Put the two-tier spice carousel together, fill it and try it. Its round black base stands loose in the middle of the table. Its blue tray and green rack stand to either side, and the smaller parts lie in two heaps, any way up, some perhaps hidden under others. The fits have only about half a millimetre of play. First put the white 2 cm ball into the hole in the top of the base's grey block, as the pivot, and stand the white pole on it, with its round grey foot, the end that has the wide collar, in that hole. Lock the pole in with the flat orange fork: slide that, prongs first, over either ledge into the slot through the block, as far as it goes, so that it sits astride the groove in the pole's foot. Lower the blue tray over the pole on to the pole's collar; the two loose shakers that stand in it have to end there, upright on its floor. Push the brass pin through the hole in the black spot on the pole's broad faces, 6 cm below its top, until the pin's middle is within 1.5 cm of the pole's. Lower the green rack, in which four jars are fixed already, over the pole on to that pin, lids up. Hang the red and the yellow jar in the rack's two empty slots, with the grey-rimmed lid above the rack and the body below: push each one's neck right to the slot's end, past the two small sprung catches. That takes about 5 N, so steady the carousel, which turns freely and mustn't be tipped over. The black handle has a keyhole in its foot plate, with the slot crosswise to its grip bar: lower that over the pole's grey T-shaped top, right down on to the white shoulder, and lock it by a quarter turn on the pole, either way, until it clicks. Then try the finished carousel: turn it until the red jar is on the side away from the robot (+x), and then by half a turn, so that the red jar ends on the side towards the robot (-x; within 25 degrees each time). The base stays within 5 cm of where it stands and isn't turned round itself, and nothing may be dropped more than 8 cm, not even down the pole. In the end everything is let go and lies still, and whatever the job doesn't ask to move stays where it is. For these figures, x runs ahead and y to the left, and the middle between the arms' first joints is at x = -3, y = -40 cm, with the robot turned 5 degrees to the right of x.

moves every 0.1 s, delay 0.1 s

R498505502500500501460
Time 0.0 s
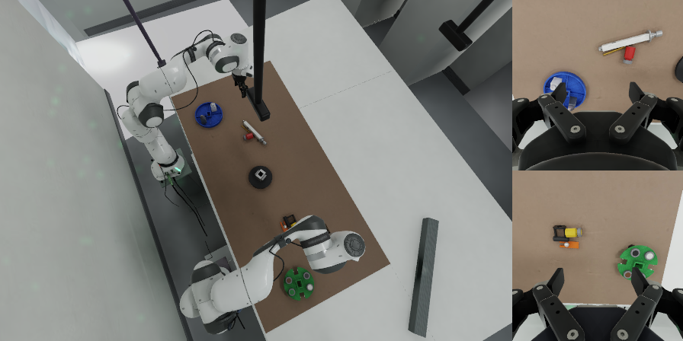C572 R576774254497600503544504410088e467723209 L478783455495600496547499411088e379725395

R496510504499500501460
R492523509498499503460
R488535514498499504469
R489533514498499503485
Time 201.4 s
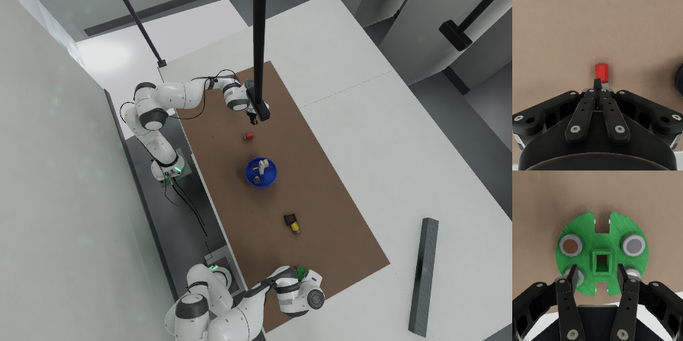C572 R560839205498600500597502525055e453723184 L495822430499600499532500405000e384726394

R507524497
R508524497
R509522497
R509520497
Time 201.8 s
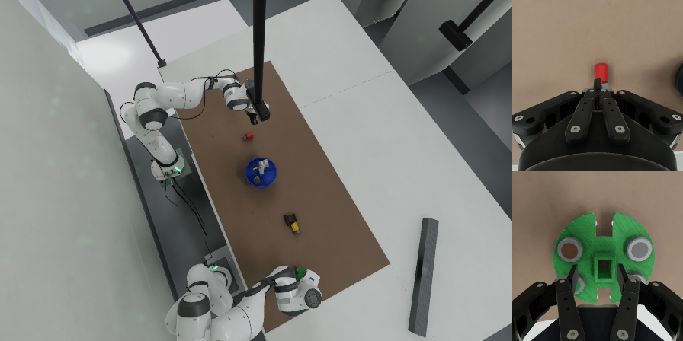C572 R560844205498600499597502524055e455723185 L495822430499600499532500405000e384726394

R509519497
R509518498
R508518498
R508516499
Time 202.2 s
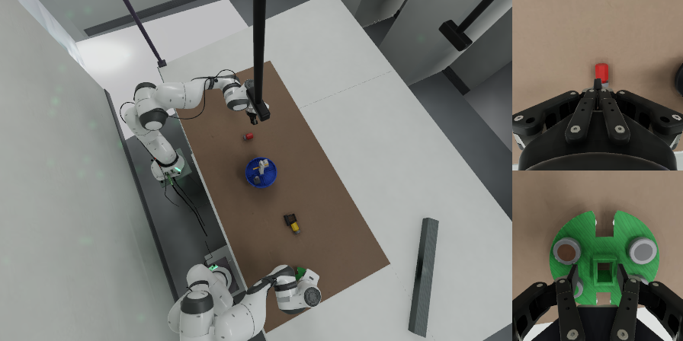C572 R560846204499600498597502525055e457723186 L495822430499600499532500405000e384726394

R508515500
R508512500
R507511500
R507510501
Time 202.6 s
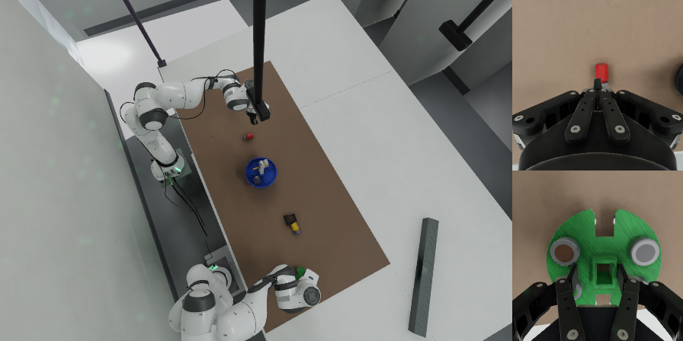C572 R560848204499600497597502525055e458723188 L495822430499600499532500405000e384726394

R507510501
R507510501
R507510501
R506509500500501501460
R504507499499501501460
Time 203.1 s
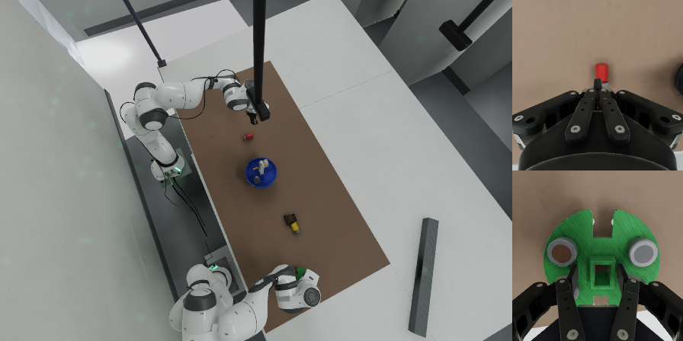C572 R561849204499600499597501526054e459722188 L495822430499600499532500405000e384726394

R504504499498501501460
R503501498499500501461
R500501498499501501467
R499501498499500501467
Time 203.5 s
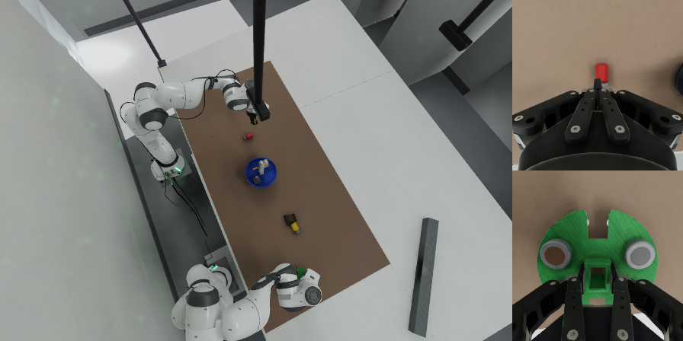C572 R562850205499600498597501525033e461722190 L495822430499600499532500405000e384726394

R499501498499500501467
R499501498
R499501498
R499501498
R499501498
R499501498
R499501498
R499501498
R499501498
R499501498
R499501498
R499501498
R499501498
R499498498
R499494498
R499484498
R499474498
R497462504
R497451510
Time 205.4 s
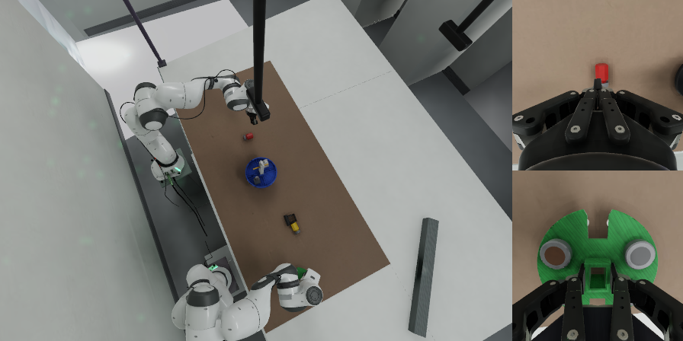C572 R562849205497600497597503525033e461722190 L495822430499600499532500405000e384726394

R492448521
R487448528501501497490
R484454527501501497490
R482458529500501496490
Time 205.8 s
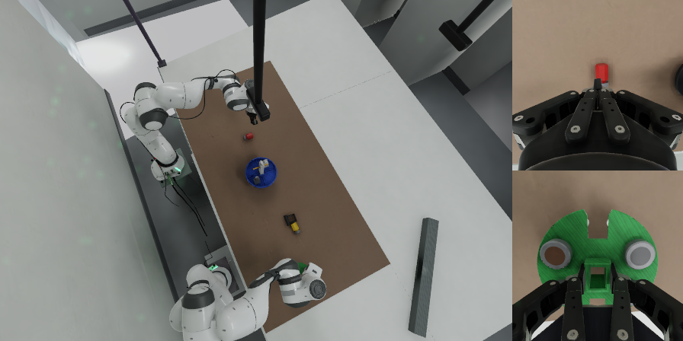C572 R561839214495600498596505527033e457722189 L495822430499600499532500405000e384726394

R482462530499502496490
R481464533499502496490
R483469524499502496490
R483469526499501496490
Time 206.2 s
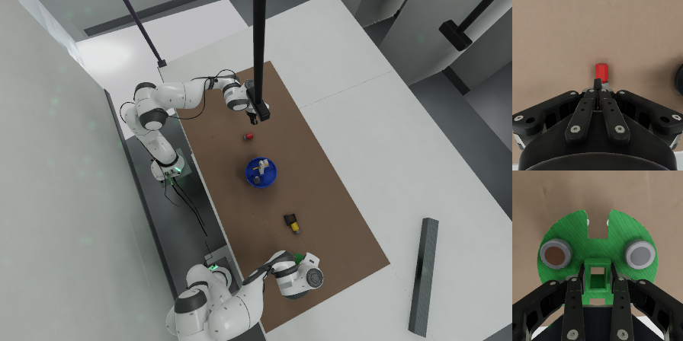C572 R557834226495600498596505528033e454722188 L495822430499600499532500405000e384726394

R482468528500502497490
R480466533500502497490
R483467527500502497490
R483466529501502497490
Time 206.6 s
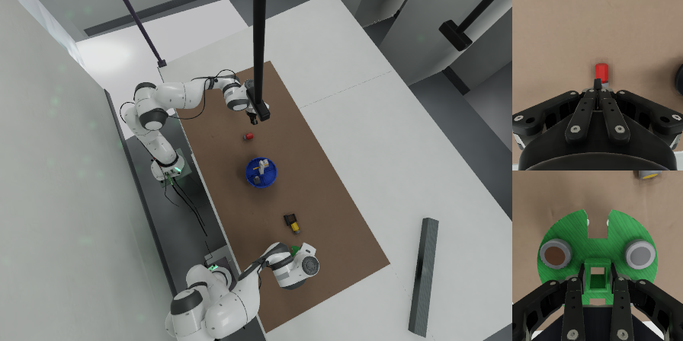C572 R553831236496600496595505529033e453722188 L495822430499600499532500405000e384726394

R483465531501502497490
R482463535502503497490
R484466528502503497490
R484465529502503498490
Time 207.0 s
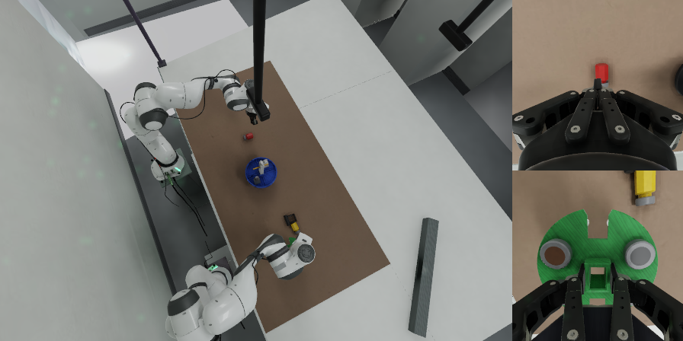C572 R549826246496600496595505531033e452722188 L495822430499600499532500405000e384726394

R483465530501503498490
R482463534501503498490
R485467528501503497490
R485467529501503497490
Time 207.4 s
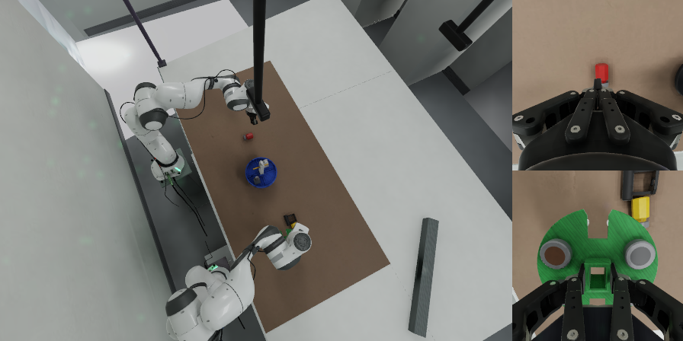C572 R544822257496600497595505532033e452722190 L495822430499600499532500405000e384726394

R486468529501504498490
R485466533501504498490
R489469527500504498490
R490470529500503498490
